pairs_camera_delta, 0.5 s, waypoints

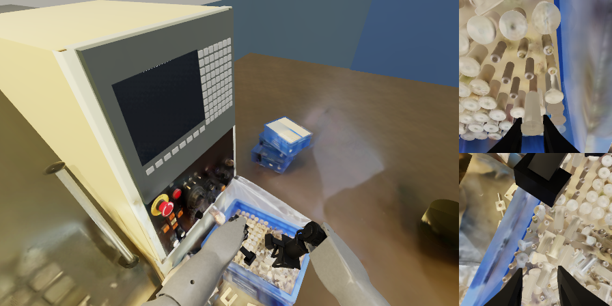R 162 387 814, -52 64 56, 11 -61 79, 31. L -3 389 923, -14 65 75, -66 50 -56, 19. Base. Camera 1049, -3 -76 -65

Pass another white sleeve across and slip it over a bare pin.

R: position x=-1 y=+0 z=+0 rotation rx=-0.2 ry=-0.1 rz=-0.1 grip=+1 | L: position x=-1 y=+7 z=+6 grip=-6 | base forward=+0 left=+0 turn_left=+0.0
